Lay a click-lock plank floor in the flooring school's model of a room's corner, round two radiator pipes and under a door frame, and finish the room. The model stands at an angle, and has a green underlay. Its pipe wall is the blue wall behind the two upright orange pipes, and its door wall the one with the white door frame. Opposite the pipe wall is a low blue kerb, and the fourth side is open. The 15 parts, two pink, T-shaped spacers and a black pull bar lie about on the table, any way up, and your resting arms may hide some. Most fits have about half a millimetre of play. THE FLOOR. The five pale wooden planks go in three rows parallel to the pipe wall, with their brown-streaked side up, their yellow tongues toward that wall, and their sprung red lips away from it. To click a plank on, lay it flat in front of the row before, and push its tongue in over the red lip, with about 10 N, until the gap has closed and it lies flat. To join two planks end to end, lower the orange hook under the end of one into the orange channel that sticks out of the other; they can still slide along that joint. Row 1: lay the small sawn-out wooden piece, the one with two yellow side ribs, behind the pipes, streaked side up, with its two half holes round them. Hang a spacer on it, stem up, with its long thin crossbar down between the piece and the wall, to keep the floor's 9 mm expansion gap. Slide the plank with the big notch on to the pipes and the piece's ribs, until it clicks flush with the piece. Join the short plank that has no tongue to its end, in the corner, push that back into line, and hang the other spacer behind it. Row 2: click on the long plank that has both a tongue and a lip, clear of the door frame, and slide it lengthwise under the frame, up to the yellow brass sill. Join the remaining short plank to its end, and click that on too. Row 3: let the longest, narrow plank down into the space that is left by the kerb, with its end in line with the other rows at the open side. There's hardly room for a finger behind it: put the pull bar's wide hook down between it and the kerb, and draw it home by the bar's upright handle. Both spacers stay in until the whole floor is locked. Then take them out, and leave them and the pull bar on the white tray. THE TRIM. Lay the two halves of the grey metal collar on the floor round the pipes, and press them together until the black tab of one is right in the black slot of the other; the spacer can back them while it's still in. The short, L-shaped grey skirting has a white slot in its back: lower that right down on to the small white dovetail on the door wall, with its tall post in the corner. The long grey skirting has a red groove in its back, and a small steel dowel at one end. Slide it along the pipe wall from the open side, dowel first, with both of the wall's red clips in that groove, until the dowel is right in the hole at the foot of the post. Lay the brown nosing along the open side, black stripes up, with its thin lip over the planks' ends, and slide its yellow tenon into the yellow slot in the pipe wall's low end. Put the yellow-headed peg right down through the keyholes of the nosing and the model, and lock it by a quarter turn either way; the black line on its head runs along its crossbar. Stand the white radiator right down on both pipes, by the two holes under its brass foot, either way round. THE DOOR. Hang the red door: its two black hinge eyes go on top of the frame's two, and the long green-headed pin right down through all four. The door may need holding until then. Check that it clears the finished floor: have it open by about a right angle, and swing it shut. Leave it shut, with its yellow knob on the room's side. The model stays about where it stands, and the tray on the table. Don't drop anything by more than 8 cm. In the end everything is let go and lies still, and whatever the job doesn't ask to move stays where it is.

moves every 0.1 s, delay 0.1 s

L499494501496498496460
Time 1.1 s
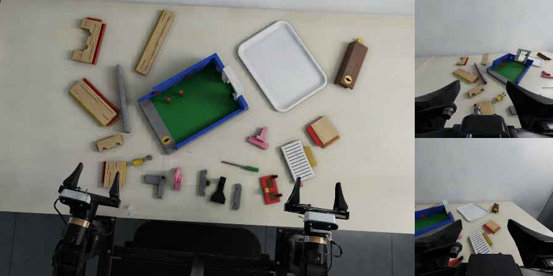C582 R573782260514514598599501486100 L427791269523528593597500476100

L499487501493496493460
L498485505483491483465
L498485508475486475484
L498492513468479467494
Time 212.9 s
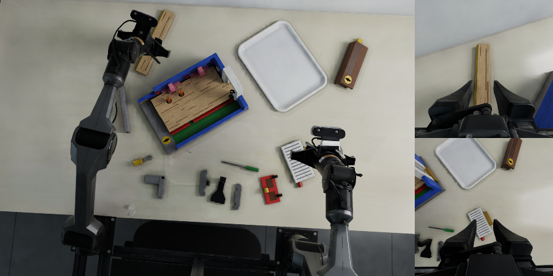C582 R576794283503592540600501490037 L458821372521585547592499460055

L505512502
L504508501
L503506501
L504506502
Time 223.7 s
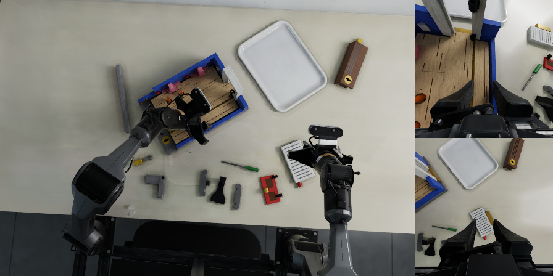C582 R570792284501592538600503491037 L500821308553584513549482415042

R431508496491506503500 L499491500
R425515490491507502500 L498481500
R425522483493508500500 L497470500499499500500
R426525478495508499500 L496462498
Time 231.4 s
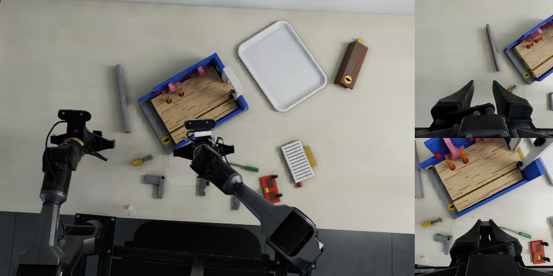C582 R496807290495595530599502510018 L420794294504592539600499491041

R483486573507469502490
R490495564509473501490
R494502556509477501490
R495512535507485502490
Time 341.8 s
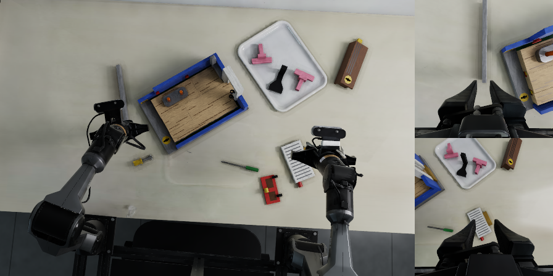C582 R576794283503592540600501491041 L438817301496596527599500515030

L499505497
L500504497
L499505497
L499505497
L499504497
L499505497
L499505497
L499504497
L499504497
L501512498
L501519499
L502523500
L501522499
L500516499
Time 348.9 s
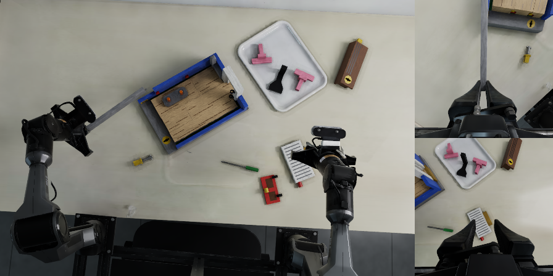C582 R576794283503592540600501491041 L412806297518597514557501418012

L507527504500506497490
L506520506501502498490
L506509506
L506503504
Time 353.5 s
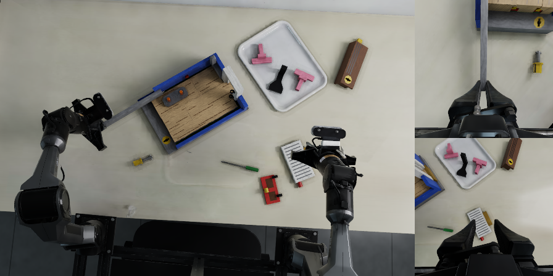C582 R576794283503592540600501491041 L422820304521597511551498414012

L530497520
L532496520
L533496520
L532496519
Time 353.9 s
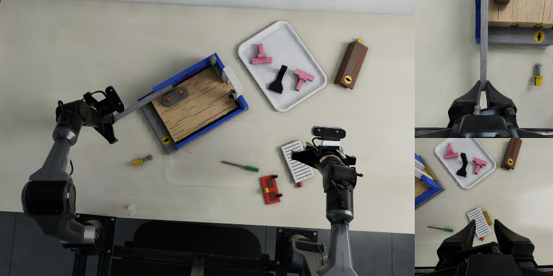C582 R576794283503592540600501491041 L431820310521597511551499414012

L524496515
L516496510
L513496508502499499490
L513496509
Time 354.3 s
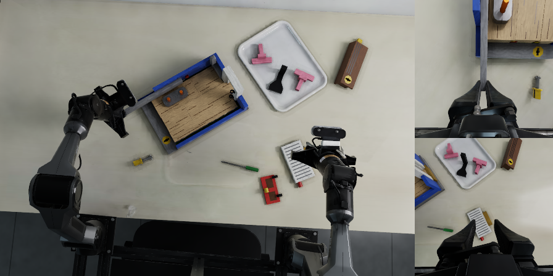C582 R576794283503592540600501491041 L436820313520597512551500414012

L514497510502500498490
L516498511502501497490
L516498511502501497490
L518498512502501497490
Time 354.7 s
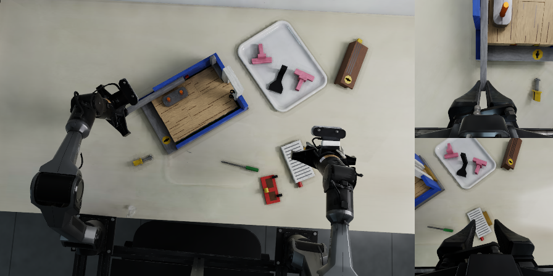C582 R576794283503592540600501491041 L437820314521597511550499414012

L518498512502500497490
L517498510503500497490
L516498510503500498490
L516498510503500498490
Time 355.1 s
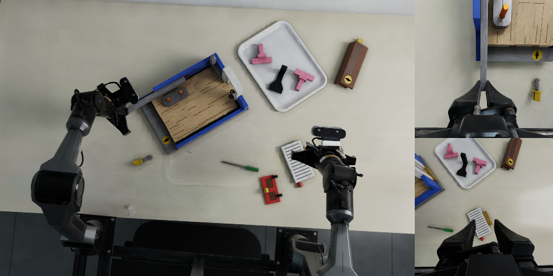C582 R576794283503592540600501491041 L438820314521597510549498413012

L516498509503499498490
L516498509503499498490
L516498509503500498490
L516498509503500497490
L515498509503500497490
L515498509503500498490
L515498509503499498490
L515498509503499497490
L515498509503500497490
L515498509503500498490
L515498509503500498490
L515498509503500497490
L515498509503499497490
L515498509503500498490
L514498509503500498490
L508498505503499498490
L501497501502499499490
L495497497502498500490
L490497493
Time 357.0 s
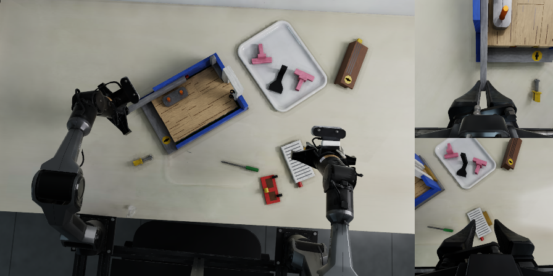C582 R576794283503592540600501491041 L438820315521597511549499413012

L494497494501497500490
L499496496
L501496498
L504496500
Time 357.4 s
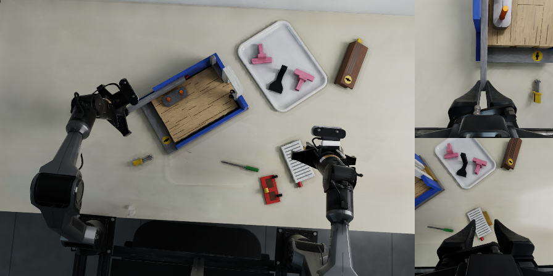C582 R576794283503592540600501491041 L438820314521597513551500414012

L504497502
L506497503
L507498506501500499490
L508499509501501497490
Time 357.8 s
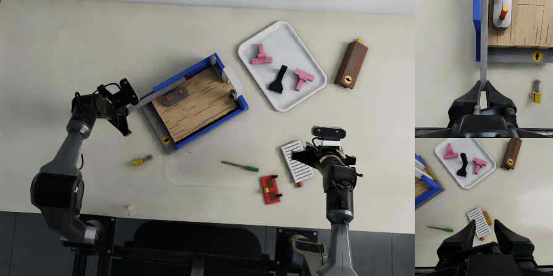C582 R576794283503592540600501491041 L438820314521597513551501414012

L511499510501501497490
L514499510
L514499509
L513499509
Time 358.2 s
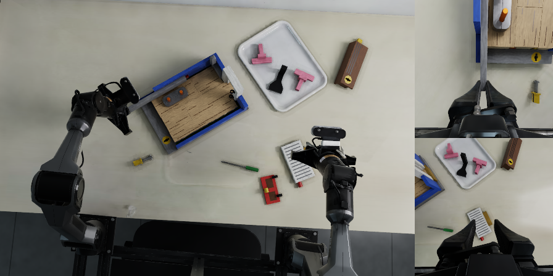C582 R576794283503592540600501491041 L439820315522597511550498414012

L513499509
L513499508
L513499508503501499490
L512499508503501499490
L513499508503501499490
L513499508503501499490
L512499508503501499490
L512499508503501499490
L512499508503501499490
L512499508503501499490
L512499508503501499490
L518499511501500499490
L524500514500500500490
L534500519
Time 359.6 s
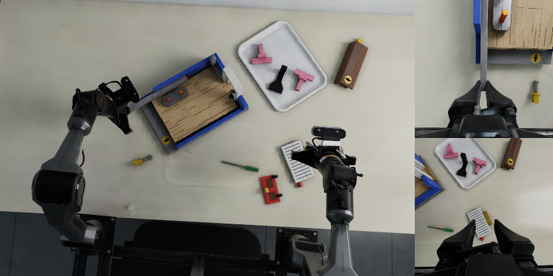C582 R576794283503592540600501491041 L440819315522597510550498413012

L538500521
L500500500500500500490
L500500500
L497501499
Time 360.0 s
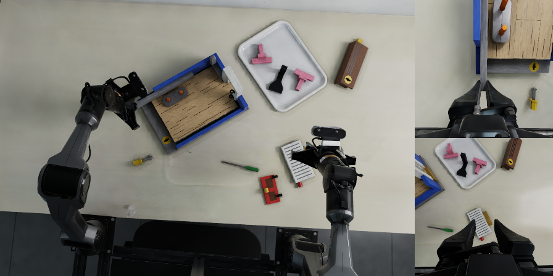C582 R576794283503592540600501491041 L444819318522597510550498413012

L498500499
L498500498
L498500498
L499500499
L500500499
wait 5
L503500503
L507500505
L510500506
L512500507
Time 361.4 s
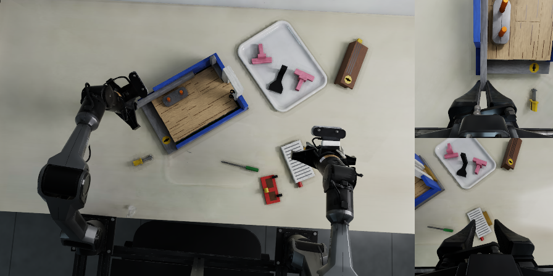C582 R576794283503592540600501491041 L445819318522597510550497414012

L513500507
L514500507
L514500507
L515500508
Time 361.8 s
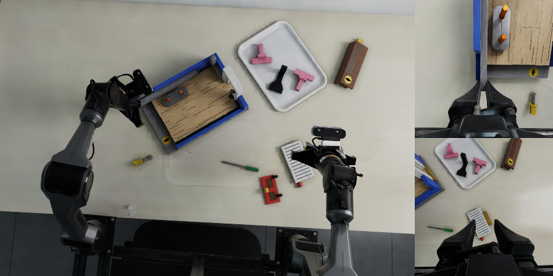C582 R576794283503592540600501491041 L448819320521597509550497414012

L516500508
L516500509
L517500509
L519500510
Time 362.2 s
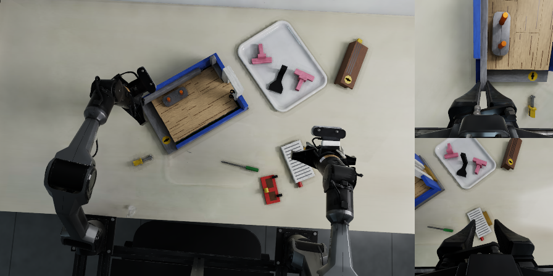C582 R576794283503592540600501491041 L450819321520598508550496413012

L522500512503500498490
L525500513504500498490
L528499515504500497490
L531499517505500496490
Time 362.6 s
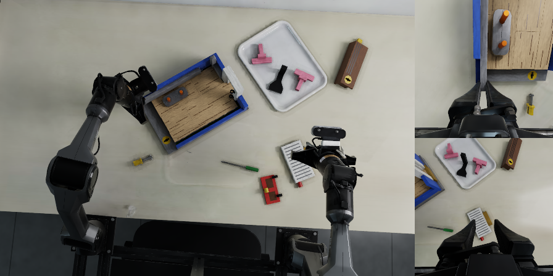C582 R576794283503592540600501491041 L450819321518598504550495413012

L534499519506500496490
L538499521507500495490
L537499521508499494490
L537499521509499493490
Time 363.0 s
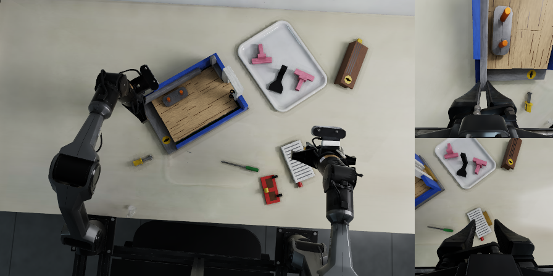C582 R576794283503592540600501491041 L450819321515599500550493414012

L533499519510499493490
L529499517510499493490
L529499517510499493490
L530499518510499493490
L530499518510499493490
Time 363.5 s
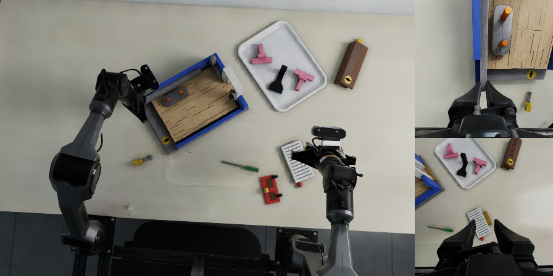C582 R576794283503592540600501491041 L450819321515599501550493414012

L529499517510499493490
L529499517510499493490
L529499517510499493490
L525499515508500494490
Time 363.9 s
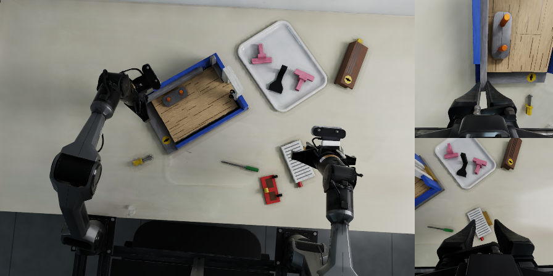C582 R576794283503592540600501491041 L453819323517598505550495414012

L519500511506500495490
L513500507504500496490
L512500507504499497490
L512500507504499497490
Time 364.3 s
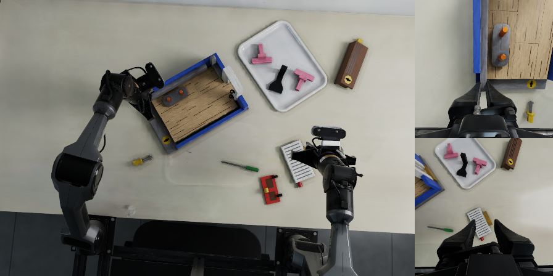C582 R576794283503592540600501491041 L455819324519598507550496414012

L512500507503499497490
L511500506503500497490
L511500506503500497490
L511500506503500497490
L511500506503499497490
L511500506503499497490
L511500506503499497490
L511500506503500497490
L511500506503500497490
L510500506503500497490
L510500506503500497490
L510500505503500498490
L509500505503500498490
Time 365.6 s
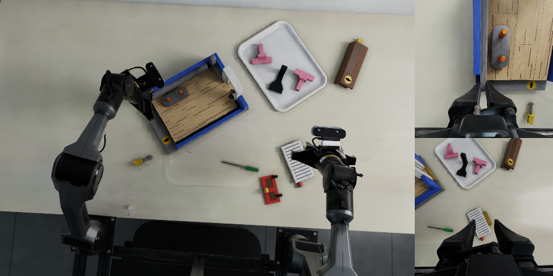C582 R576794283503592540600501491041 L455819324520598507550496414012

L509500505503500498490
L509500505503500498490
L509500505502499498490
L508500504502499498490
L508500504502500498490
L508500504502500498490
L508500504502500498490
L508500504
L508500504502500498490
L508500504502500498490
L508500504502500498490
L508500504
L513500507501500499490
L518500509500500500490
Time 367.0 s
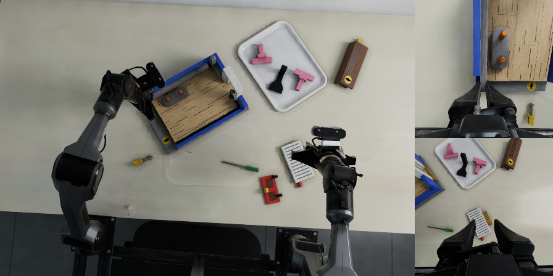C582 R576794283503592540600501491041 L456819325520598508550497414012

L515500507
L506500503
L501500500
L496500498
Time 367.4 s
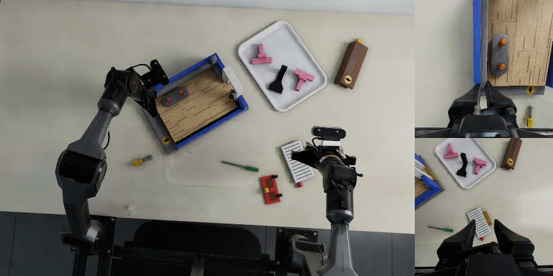C582 R576794283503592540600501491041 L458819326520598507550496414012

L497500498
L497500498
L497500498
L497500498
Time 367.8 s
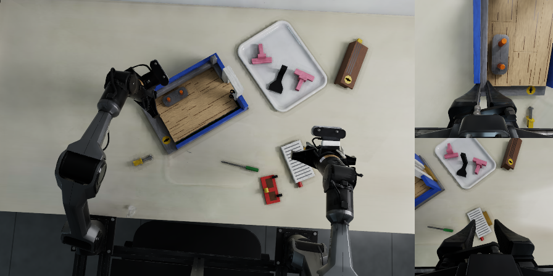C582 R576794283503592540600501491041 L458819326520598508550496414012

L497500498
L497500498
L497500498
L497500498
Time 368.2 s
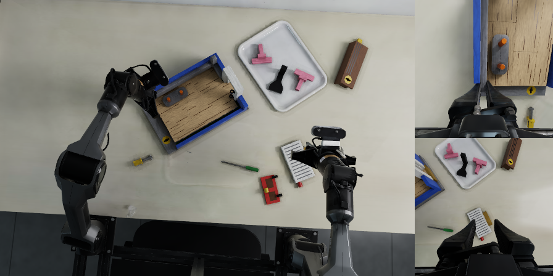C582 R576794283503592540600501491041 L458819326521597508550497414012

L497500498
L498501498
L498500498
L498500498
L498501498
R501491506500501501527 L499500499500500500514
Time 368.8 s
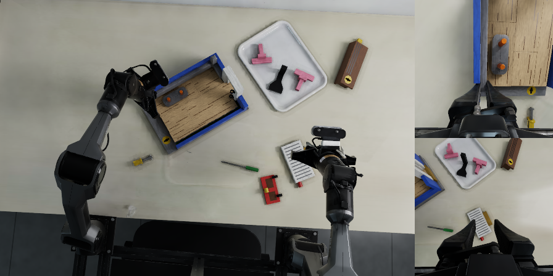C582 R576794283503592540600501491041 L458819326521597509550497414012

R503482513500502501527 L500500500500500500511
R509473533500505504514 L500500500500500500507
R515471550500507506500 L499498501
R523478565500509509500 L497489500
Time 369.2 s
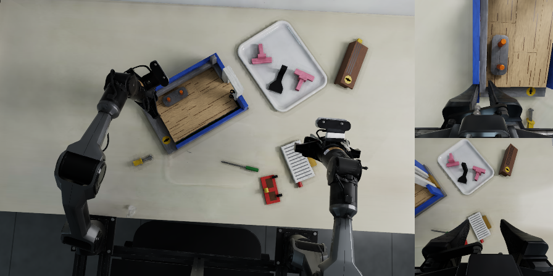C582 R578788290503591541599502489068 L459820326521597509551497414022

R528486572500509510500 L495479499
R533499574500509511500 L494468499
R536507574500508511500 L492458499501499501500
R539519570501508511500 L479446495503491501500
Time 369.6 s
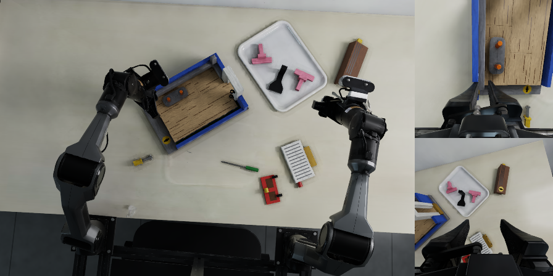C582 R590784318497591542596514476068 L459814325523597509550496414022

R541527566502507510500 L466439491504483501500
R542537559502507510500 L449440479505472501500
R543543554502506510500 L438446467505465501500
R539546544502505509500 L433459455505459500500
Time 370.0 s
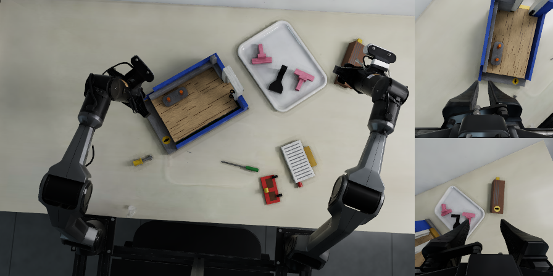C582 R605795340491589545591525467068 L448795319520596519571499429022

R534547535503504507500 L433468451506457499500
R524542525502503505500 L440484452507459498500
R518536520502502504500 L446495454508462498500
R511525515503501502500 L458507463507469499500
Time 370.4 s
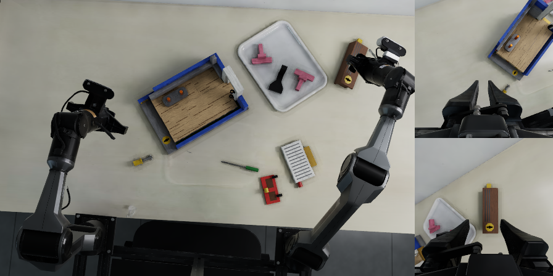C582 R615810348488588546587532463068 L431788304513594531593499464022

R506517511503501501500 L468513471506476499500
R503508507 L479513484505485500500
R501502505 L485511493504492501500
R500500504 L490504499503496502500
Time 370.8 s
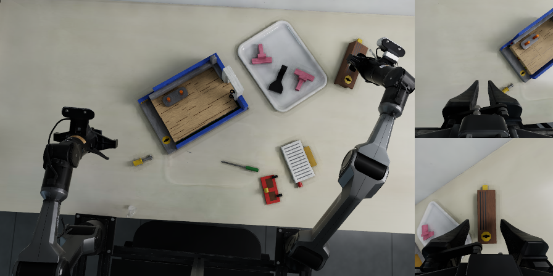C582 R617816350487587548586533462068 L422794293507593537599497489022

R500500503 L492498502503498502500
R500500502 L493495502502499502500
R500500503 L493495502502499503500
R500500503 L494495501501500503500
